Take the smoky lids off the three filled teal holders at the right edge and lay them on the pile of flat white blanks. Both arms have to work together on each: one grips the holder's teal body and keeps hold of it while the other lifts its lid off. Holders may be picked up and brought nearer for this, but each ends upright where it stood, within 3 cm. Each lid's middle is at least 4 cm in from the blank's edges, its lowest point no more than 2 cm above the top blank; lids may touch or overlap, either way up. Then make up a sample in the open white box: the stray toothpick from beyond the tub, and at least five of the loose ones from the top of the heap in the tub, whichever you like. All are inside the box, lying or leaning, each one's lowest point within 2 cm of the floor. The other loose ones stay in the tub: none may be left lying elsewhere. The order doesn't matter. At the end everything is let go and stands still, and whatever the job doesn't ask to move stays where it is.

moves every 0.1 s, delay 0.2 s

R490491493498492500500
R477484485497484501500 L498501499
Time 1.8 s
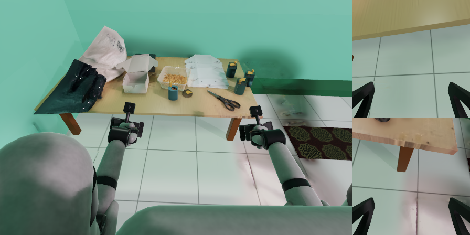C546 R590657384514566574598479500089e578603266 L447654387488563577597523496089e456604268

R471476480496479501500
R469480475494478501500
R468479474494477501500 L510493489502506497500
R468478474494476501500 L520486480503513494500
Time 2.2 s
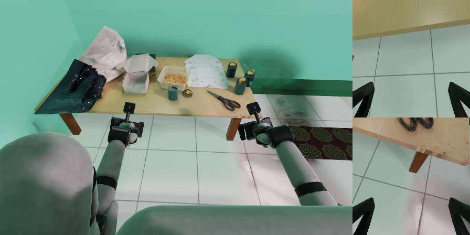C546 R582648379497569573596481522089e586601261 L447654387488563577597523496090e455604266

R468478474494476501500 L527484470504518493500
R468478474494477500500 L528485464504520492500
R468476475494477500500 L531483463505521491500
R468473476494476501500 L530479465506521492500
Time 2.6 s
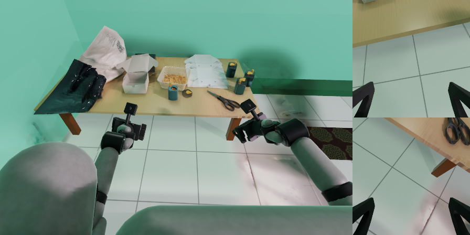C546 R569639370473573563584485553089e599594257 L456647379509559580597515478090e449605256

R469473476495476501500 L533478465506521492500
R469474476495476501500 L533479464505521491500
R467474476495476501500 L533479465505522491500
R468472477495476501500 L533478465506522491500
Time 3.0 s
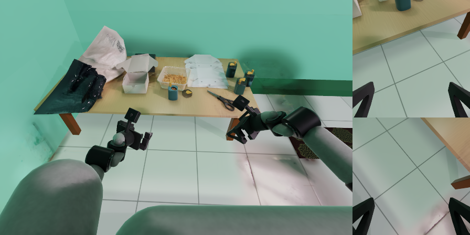C546 R556628361455577545562492578089e609583260 L469638365540550577587505452090e441603242

R470473479496478501500e512467516 L529480469506519492500
R474475480497480501500e509470515 L526482472505516493500
R486485488498488500500 L515489483503509496500
R495494496499496500500 L506495494502503499500
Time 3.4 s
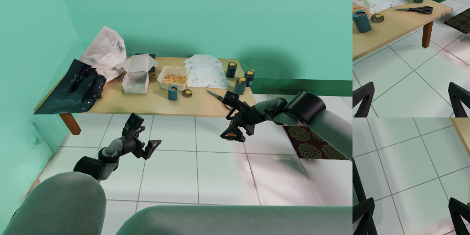C546 R544618352443579523535498594089e614573265 L481630352565538565571500429090e437600233

R498501496 L501498499
R497503495 L501497500
R498503496 L501497499
R498503496 L501497499
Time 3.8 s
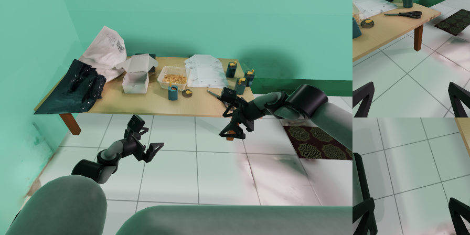C546 R542614351441579520529498596089e615569267 L483628350569536563567500426090e436599231

R498501497
R499501498
hold
B505502497
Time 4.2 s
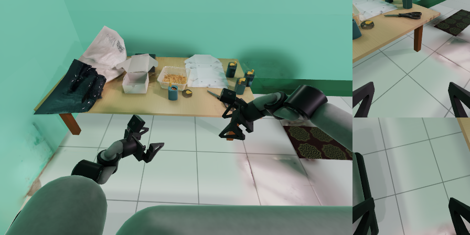C546 R541615351441579519529499596089e615569267 L483628349569536563567500426090e436599231

B509503494
B514505492
B517506490
B518507490
B518507490
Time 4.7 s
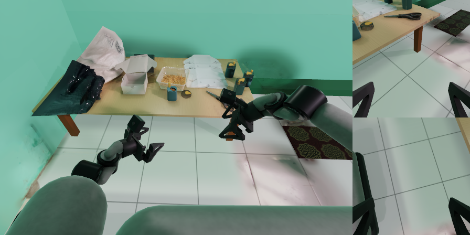C546 R545616350441579518528499596089e619570267 L487629349569536563567500426090e441600230

B518507491
B518507491
B518507490
B518507490
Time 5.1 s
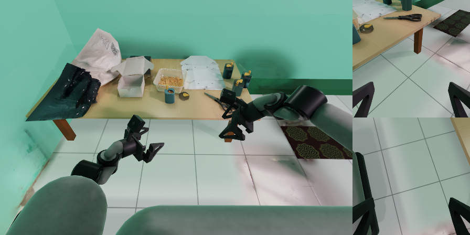C546 R539614350441579519530499596089e612568266 L481627350570536562566500425090e433598232

B518506490
B518506490
B518506490
B518507490
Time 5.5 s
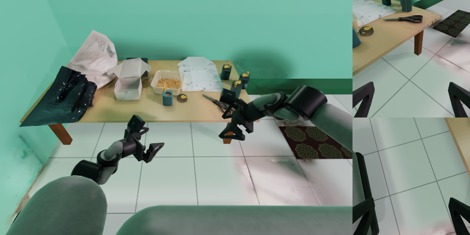C546 R540615350441579519529499596089e613568266 L482627350570536562566500425090e434598231

B518507491
B518507491
B518507491
B518507490
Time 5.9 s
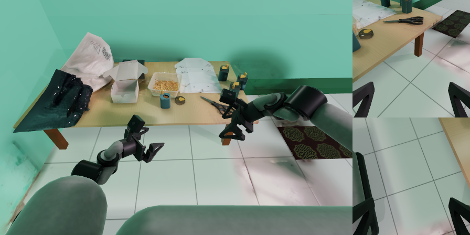C546 R540614349441579518528499596089e614568266 L482627348569536563567500426090e436598229

B518507490
B518507490
B518507490
B518507490
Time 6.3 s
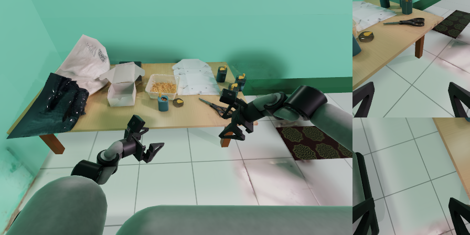C546 R541616350441579518528499596089e615570267 L483629349569536563567500426090e437600231

B518507490
B518507491
B518507491
B518507490
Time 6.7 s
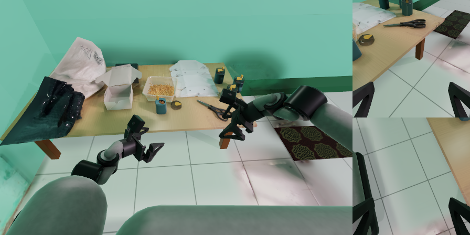C547 R540616347441579519530499595089e613570263 L482629347570536562566500425090e434600229

B518507490
B518507490
B517506490
B517506490
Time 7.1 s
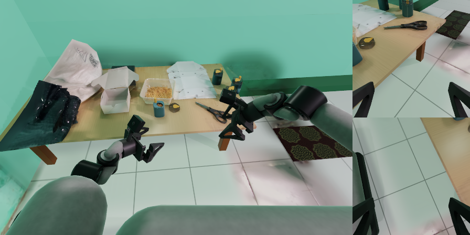C545 R539613352441579518528499596089e613567269 L481626351569536563568500426090e435597232

B517506490
B518507491
B518507491
B518507491
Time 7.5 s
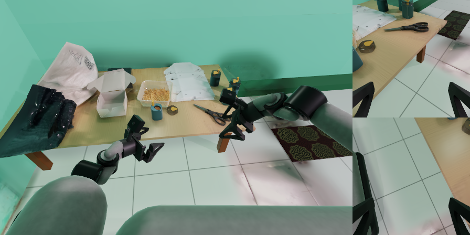C546 R535615348441579518528499596089e609569264 L477628347569536563567500426090e431599228

B518507490
B518507490
B518507490
B518507490
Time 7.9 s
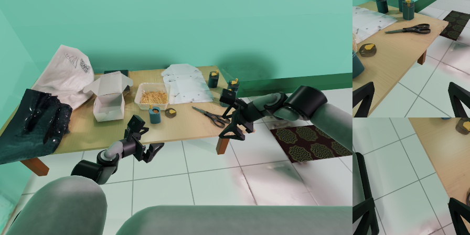C545 R540617351441579519530499595089e613570267 L482629351570536562566500425090e434600233

B518507490
B518507490
B518507491
B517507491
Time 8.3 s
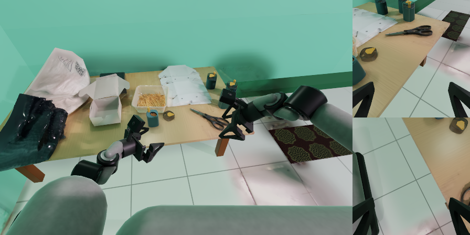C546 R538615352441579518529499596089e612569268 L481627351570536562567500426090e433598233

B517507490
B517507490
B518507490
B518507490
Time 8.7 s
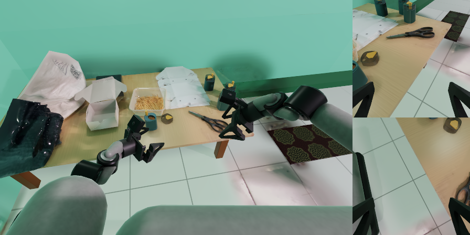C546 R541615350441579518528499596089e615568267 L483627349569536563568500426090e437598230

B518507490
B518507490
B518507491
B518507491
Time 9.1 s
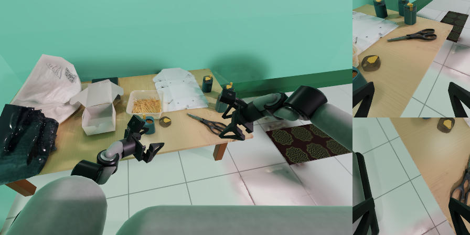C546 R541614350441579518528499596089e616568268 L483627349569536563567500426090e437598230

B518507491
B517507490
B517507490
B517507490
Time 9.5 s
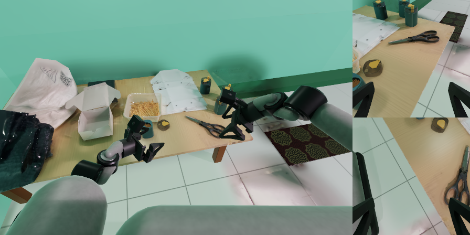C546 R540617349441579518529499596089e614570265 L483629348570536562567500425090e435600230

B518507490
B518507490
B518507490
B518507490
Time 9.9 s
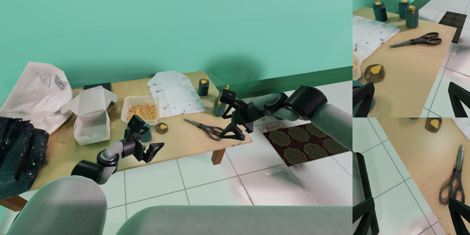C546 R543615352441579518528499596089e617569269 L485628351569536563567500426090e439599232

B518507491
B518507491
B518507491
B517507490
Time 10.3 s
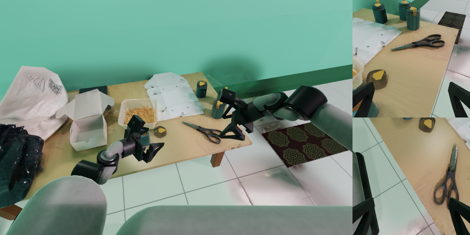C546 R538616349441579518529499596089e611570266 L480629349569536563567500426090e433600230

B517507490
B517506490
B517506490
B518507490
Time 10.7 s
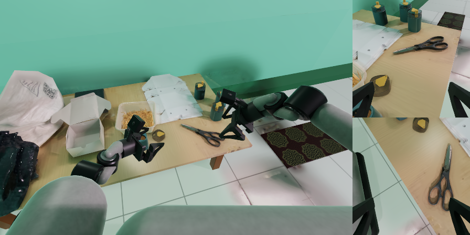C546 R538615353441579518529499596089e611569269 L480628352570536562566500425090e433599234

B518507490
B518506490
B518506490
B518506491
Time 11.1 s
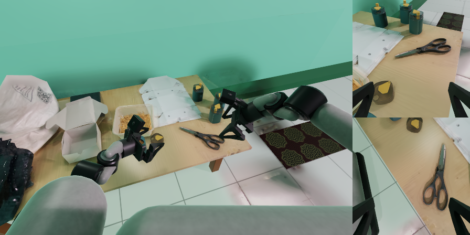C546 R542612351441579518529499596089e615566268 L484625351569536563567500426090e437596232

B518506491
B518506491
B518506490
B518505490
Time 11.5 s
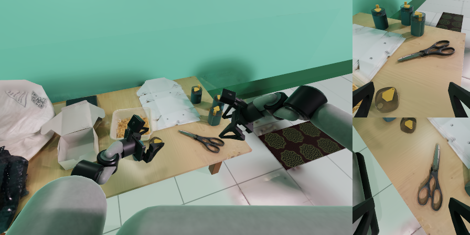C546 R538618348441579518528499596089e612572264 L481631347569536563567500426090e434602228

B518505490
B518505490
B518505490
B518505490
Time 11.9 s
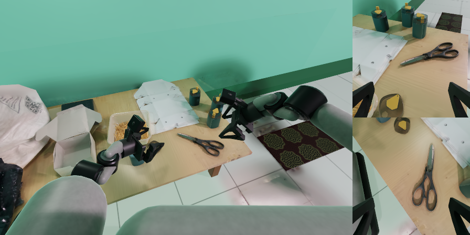C546 R539616350441579518529499596089e613570267 L482628350570536562567500425090e434599231

B518505490
B519505490
B519505491
B519504491
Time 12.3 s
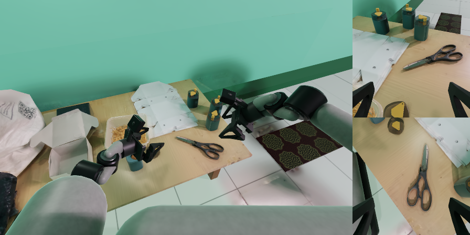C547 R542617347441579518528499596089e616571264 L484630346569536563567500426090e437601227

B519504490
B518504490
B518505490
B518505491
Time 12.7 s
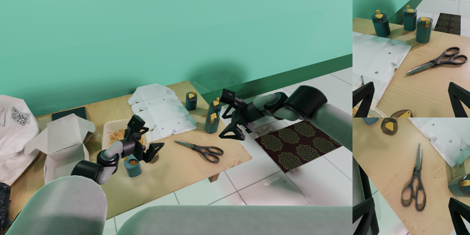C546 R537613348441579518529499596089e611567265 L480626348570536562567500426090e432597229

B518505490
B519505490
B519505490
B519505490
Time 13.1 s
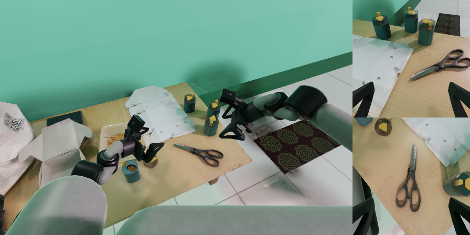C546 R537614349441579518528499596089e611568265 L479627348569536563567500426090e433598229

B519505490
B518505491
B518504491
B518504490
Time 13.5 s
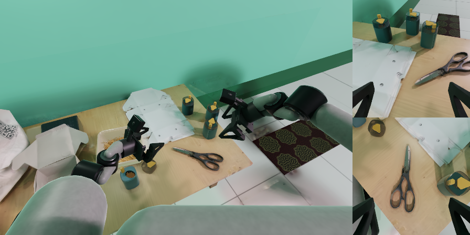C546 R539615348441579519529499596089e612569264 L481628348570536562566500425090e434599229

B518504490
B519505490
B519505490
B519505491
